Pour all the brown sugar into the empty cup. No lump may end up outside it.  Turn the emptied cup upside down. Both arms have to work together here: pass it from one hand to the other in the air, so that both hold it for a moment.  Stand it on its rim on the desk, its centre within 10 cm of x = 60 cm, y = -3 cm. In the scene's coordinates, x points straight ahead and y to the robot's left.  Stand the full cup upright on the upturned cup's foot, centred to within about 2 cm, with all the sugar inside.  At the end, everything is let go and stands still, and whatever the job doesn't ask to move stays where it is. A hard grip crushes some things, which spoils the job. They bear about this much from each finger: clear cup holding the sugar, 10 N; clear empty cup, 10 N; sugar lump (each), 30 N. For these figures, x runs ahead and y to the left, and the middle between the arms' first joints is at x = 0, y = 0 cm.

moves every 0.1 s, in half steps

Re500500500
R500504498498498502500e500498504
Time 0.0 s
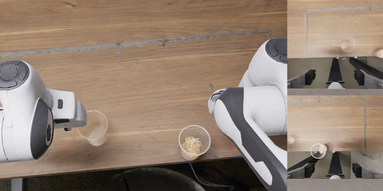C565 R565716339499600497600501508078e576627227 L442713328500600502600500506078e451628212

R500508496496496504500e497498506
R503514494493492505500e495496512
R503522490491488507500e492492517
R503532488487486511500e489490525
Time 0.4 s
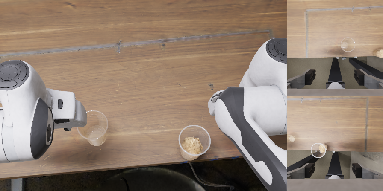C565 R565716339498600496599502512078e576627227 L442713328500600502600500506078e451628212

R506542485482484514500e488486535
R506548483480482518500e485484543
R506552481478480520500e485482549
R506554479478478522500e486482553
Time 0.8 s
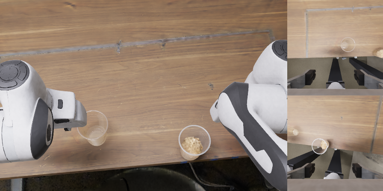C565 R565721337492599489597510521078e574626231 L442713328500600502600500506078e451628212

R504556478479476526500e486482557
R503558476479474530500e488482559
R501560474481474532500e487482563
R501560472482474534500e489484567
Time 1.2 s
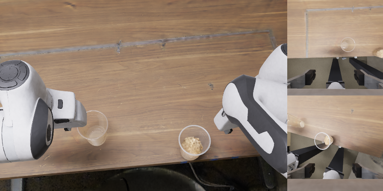C565 R565728333481596479591525533078e573624237 L442713328500600502600500506078e451628212

R499560472484474539500e491484569
R497558470485472543500e494486574
R495558471489472545500e496488576
R493558471491474547500e500490580
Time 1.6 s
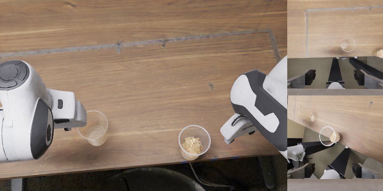C565 R565734330469591472581541542078e572622244 L442713328500600502600500506078e451628212

R491556471495476550500e501492583
R491554473499478552500e505494583
R489552473502480555500e509496583
R489550475506482555500e513498584
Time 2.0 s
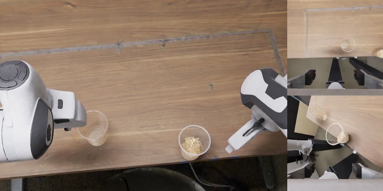C565 R564742326449580467560560553078e572621255 L442713328500600502600500506078e451628212

R486548476512486556500e515502584
R486546480516488556500e519504584
R486544482520492556500e523506585
R486542484522494555500e527510583
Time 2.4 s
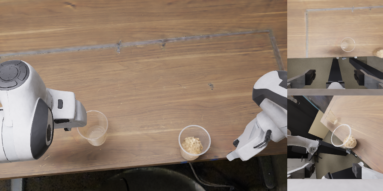C565 R562747324432567470538567563078e575621265 L442713328500600502600500506078e451628212

R485540486527496553500e530512582
R487538491531500552500e534514580
R489534493533504550500e536518576
R492534495535508546500e539520572
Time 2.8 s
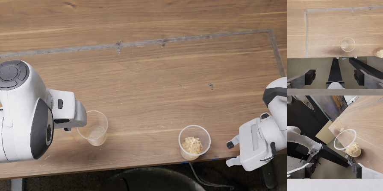C565 R560752323418553478521563575078e578623274 L442713328500600502600500506078e451628212

R494532497538510542500e541522571
R494530499540514538500e543524567
R496528500540516536500e546526563
R496528502541518532500e546526559
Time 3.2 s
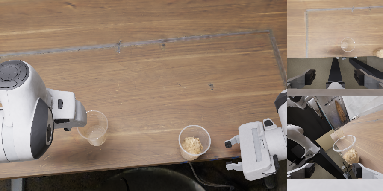C565 R560755323409541493515549586078e583625282 L442713328500600502600500506078e451628212

R496528504541518528500e548528557
R495528506542520525500e547530553
R495526506540520522500e547530551
R497524506538520518500e545530547
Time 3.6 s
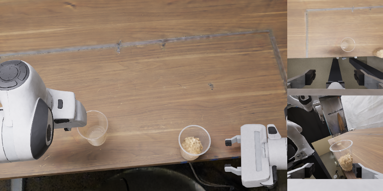C565 R560759325405531509519531593078e589629288 L442713328500600502600500506078e451628212

R499524506537520516500e546530541
R501522506535522512500e544530537
R501520506531522511500e543528533
R502520504529520509500e539528530
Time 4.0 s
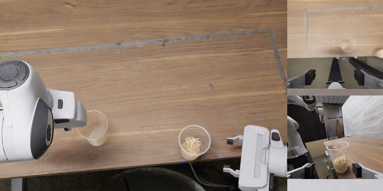C565 R561761326406524522526515595078e594632293 L442713328500600502600500506078e451628212

R500518504525520507500e537526528
R500516502523518507500e534524524
R500514502520516504500e530522521
R500512500516514504500e526520517
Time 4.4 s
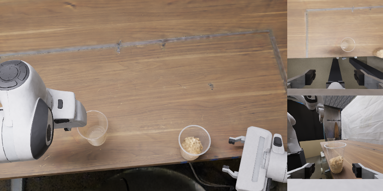C565 R562763327407521531532504595078e597634295 L442713328500600502600500506078e451628212

R498510500512512503500e523516514
R496506500510510505500e519514512
R494504499506508505500e515512510
R494504497504506504500
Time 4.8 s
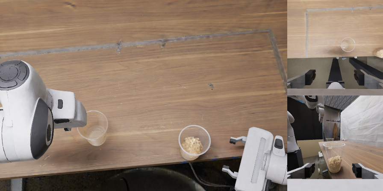C565 R562764327408520534534501594078e599635296 L442713328500600502600500506078e451628212

R494504497502506504500
R494504497502506504500
R494504497502504504500
R496504498
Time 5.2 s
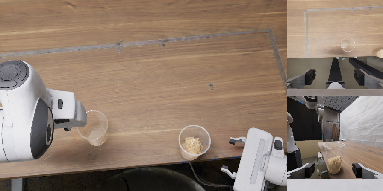C565 R562764327408518536536500593078e599636296 L442713328500600502600500506078e451628212

hold
hold
hold
hold
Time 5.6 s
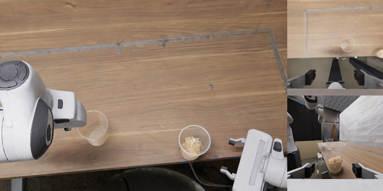C565 R561765327408517536537501593078e600636297 L442713328500600502600500506078e451628212

hold
hold
hold
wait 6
R477516508 L510516515496498500500
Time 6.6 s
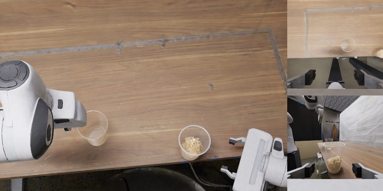C565 R562765327408517536537500593078e600637297 L442713328500600502600500506078e451628212

R454534515 L519532530492496499500
R454536513 L521532532490494499500
R447548510 L531548550486492499500
R448556513 L540560563482490496500
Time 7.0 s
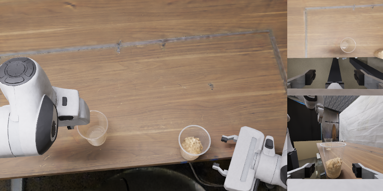C565 R555767330409517537538500593078e600639301 L444716331499600499600501508078e451626218

R450558517 L545566571481488494500
R450558517 L550574578479488494500
R450556517 L550578582477488493500
R454552517 L550576582478488496500
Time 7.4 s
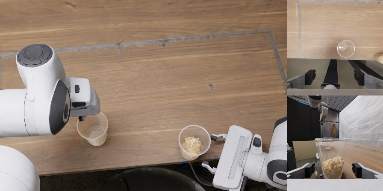C565 R548772333409516537538500593078e600644308 L449725339501600491599500512078e451622235

R458546514 L550576582478486496500
R465540510 L548572577478486496500
R471534507 L545566569481488494500
R477530504 L538554558485490494500
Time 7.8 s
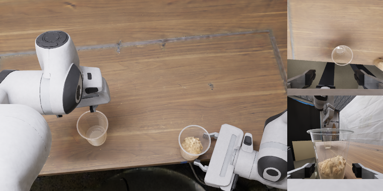C565 R543775335408516537537501593078e599647312 L455734348503598482599500516078e450621254

R482526502 L533546548486490495500
R484524500 L530536539488492497500
R486522499 L527530533490492497500
R486522499 L525526527490492497500
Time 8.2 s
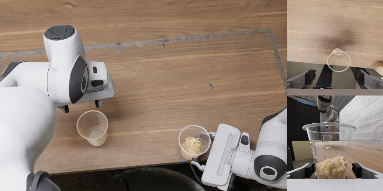C565 R542776336408516537537501593078e599648313 L457738353504598479598500519078e450623264

R486522499 L524522523490492497500
R488520499 L522520518490494497500
R486520499 L519516514492494497500
R484520498 L515512510492496497500
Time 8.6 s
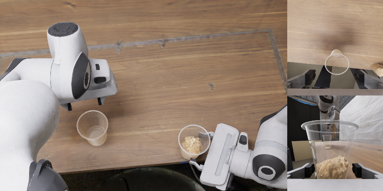C565 R541776336408516537537501593078e598649314 L458740355504597477598500520078e450624267

R484520498 L514510505494496497500
R484520498 L512508503494496497500
R486520497 L512508503494496497500
R488520497 L512508503494496497500
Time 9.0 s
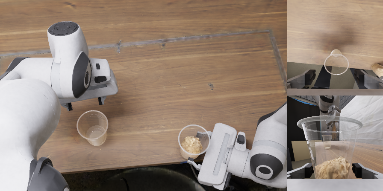C565 R539776337408516537537501593078e598649314 L459741356505597476598500520078e450624268

R492518497 L510506503
R494518495 L508506503
R494518495 L504504502
R494518495
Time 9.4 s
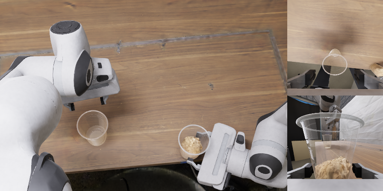C565 R538777336408516536537500593078e598649315 L460742356506596474598499521078e450625270

R494516495
R496512498
R498508500 L498496498
L498498498
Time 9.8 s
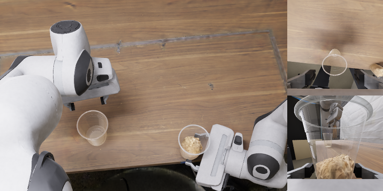C565 R537779336408518536536500593078e597651316 L460742356506596474598499521078e450625271

L498498498
R504498500 L498498498
R504496500 L498498498
R504496498 L498498498
R504496498 L498498498
R504496498 L498498498
R502496498
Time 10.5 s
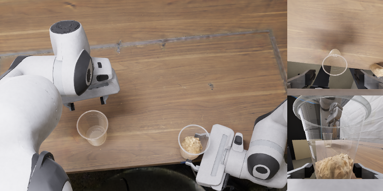C565 R538779336408518536536500593078e597651316 L460742356506596474598499521078e450625271

R502496498
R500496498
R500496498
R500496498
R500496498
R500496498
R500496498
R500496498
R500496498
R500496498
R500496498
R500496498
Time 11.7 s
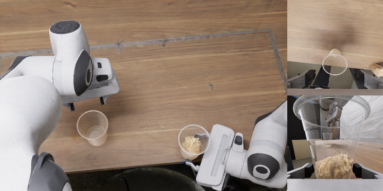C565 R538779336408518536537500593078e597651316 L460742356506596474598500522078e450625270

R500496498
hold
hold
hold
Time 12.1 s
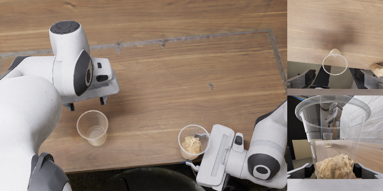C565 R538779336408518536536500593078e597650316 L460742356506596474598500522078e450625270

hold
hold
R500500500500500500492 L499516510496500500500
R500500500500500500492 L496532518490500499500
L493558531480500496500
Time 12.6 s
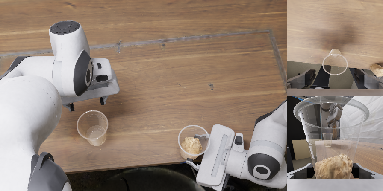C565 R538779336408518536537500593070e597650316 L460742356506596473598500522078e450625272

L491582547472500495500
L490588555473500493500
R500482500496500502500 L492600559477500493500
R500464500492498501500 L492606557481502494500
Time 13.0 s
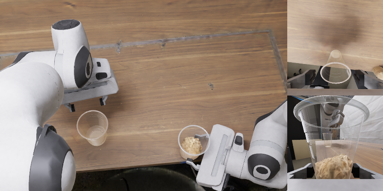C565 R538778336408518536537501593070e597649315 L459752360508593464597501523078e449630283

R483442494480494502500 L496584538486502495500
R463422490472490503500 L498560522490502495500
R457426487474488501500 L499536514494502495500
R438438479470484499500 L499518506
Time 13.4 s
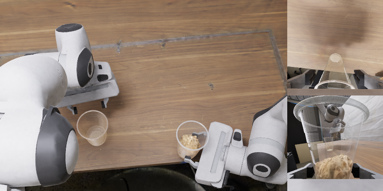C565 R534770335407518531534512594070e592642309 L459760361509591459597501523078e448635291

R424456474468484497500 L502510502
R413468471464486498500 L502508496
R403474470462486498500 L503508490
R401476469462488498500 L506506483
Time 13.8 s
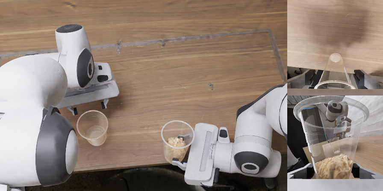C565 R522765330404521520526527593070e583636304 L459761360509590458597501523078e448635291

R402476472462488498500 L506506479
R431482483472492497500 L506502485
R433482483474492497500 L505502486
R429480482472492497500 L505500488
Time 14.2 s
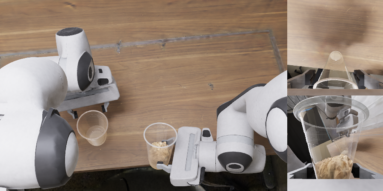C565 R511762326403523511520540589070e576633301 L459761358509590458597501523078e448634290

R416478479466492498500 L507502489
R431482485474492497500 L507502493
R427480486474492497500 L504504496
R421480490472492497500 L504504500
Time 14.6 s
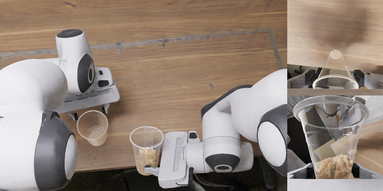C565 R501759322403524503515552584070e571632298 L460761356509590458597501523078e448634289

R409476488466490498500 L504504502
R424482494474492499500 L504504502
R418480491474492499500 L504504502
R414480491472492499500 L504504502
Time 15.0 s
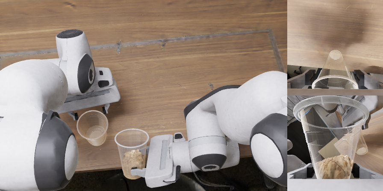C565 R491756318403523495510563577070e567631297 L460761356509590458597500523078e448634289

R405476488466492498500
R422482494474494499500
R420482494476494499500
R424484494476494499500
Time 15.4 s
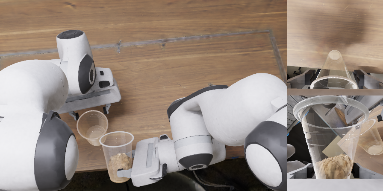C565 R482753315403521487507572569070e564631296 L460761356510591459598500522078e449634289

R426486494474496499500
R428488494476496499500
R434492497480496500500
R444496500484498500500
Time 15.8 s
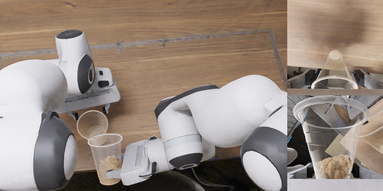C565 R475751313404520481504577563070e562631295 L460761356510591459597499522078e448634289

R449500503484500500500
R455500503486500501500
R455502503486502501500
R455500503486500501500
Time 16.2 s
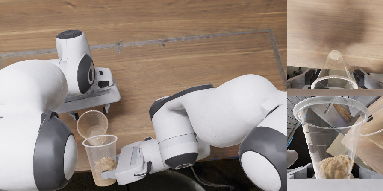C565 R472750312404520480503580560070e561631296 L460761356510591459597499522078e448634289

R453500503486500501500
R453500503486500501500
R459500506488500501500
R465502506490502501500
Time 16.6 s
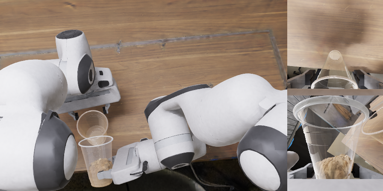C565 R470749311404519478503582557070e560632297 L460761356510591459597499522078e448634289

R471504507492502501500
R473504507494502501500
R473504509494502499500
R473502509494502499500
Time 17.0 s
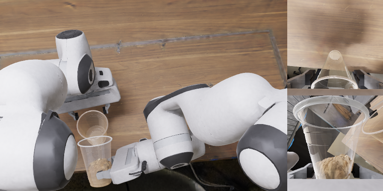C565 R469750311404519478503583556070e560632298 L460761356510591459597499522078e448634289

R475502507494502501500
R481502504
R492502503
R498502502
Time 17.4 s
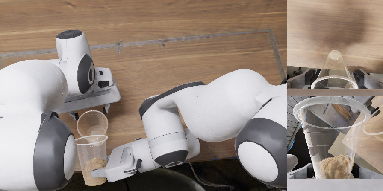C565 R466750312404517478502584554070e560634300 L460761356510591459597499522078e448634289

hold
R504498500
R506498501
R506498501
R506498501
R506498501
R504498500
R504498500
R504498500
R504498500
R504498500
R504498500
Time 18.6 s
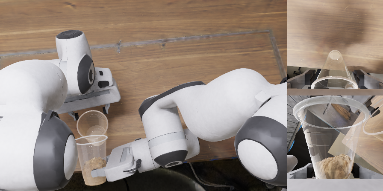C565 R465750312404517478503584554070e560634301 L460761356510591459597499522078e448634289

R504498498
R504500498
R504500496
R504500496
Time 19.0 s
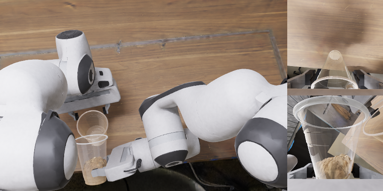C565 R466750312404518478503584555070e560634300 L460761356510591459597499522078e448634289

hold
hold
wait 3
R498496504492502499500
R495492508484504496500
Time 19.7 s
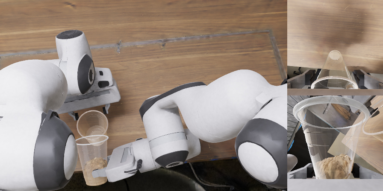C565 R466750312404518478503584554070e560633300 L460761356510591459597499522078e448634289

R493486511469506493500
R488480515455508489500
R484474516449508489500
R482470516447508488500
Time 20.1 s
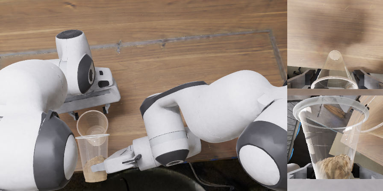C565 R466748314404518479510593536070e560633298 L460761357510591459597499522078e448634289

R480470516451508491500
R480470516455506491500
R482470516459506492500
R482472516461504492500
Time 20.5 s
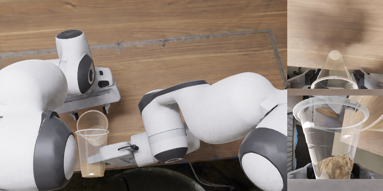C565 R465745316404518479515598515070e561631296 L460761357510591459597499522078e448634289

R482472514467504492500
R482474514471502493500
R485476512472502495500
R484478514472502495500
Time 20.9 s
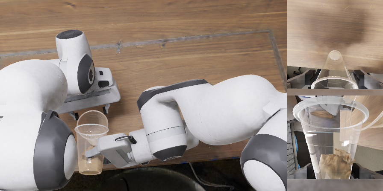C565 R464742317404518479518598500070e561630294 L460761357510591459597499522078e448634289

R484478514474502495500
R484476514474502495500
R484476514474500495500
R484476514475500493500
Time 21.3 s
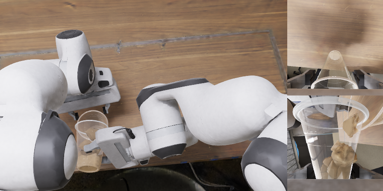C565 R463740319404517480520597488070e561629292 L460761357510591459597499522078e448634289

R486476517475500493500
R486478517475500493500
R486478517475500493500
R486480517475498493500
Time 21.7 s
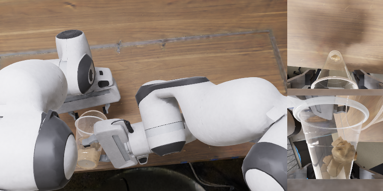C565 R462738321403517481522595477070e561629291 L460761357510591459597499522078e448634289

R486480517475498493500
R486480519472498495500
R488480521470498495500
R487480525470498495500
